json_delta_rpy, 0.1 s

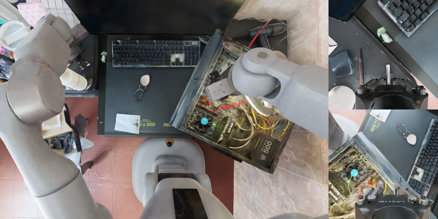R 408 -92 283, 6 13 -99, 91 41 11, 23. L 537 423 82, -7 7 -100, -70 -71 0, 8. Camera 295 74 971, 5 -2 -100, 2 -100 2

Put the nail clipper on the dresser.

{"left": {"position": {"x": 0.1, "y": -0.1, "z": 1.0}, "grip": 0.24}}
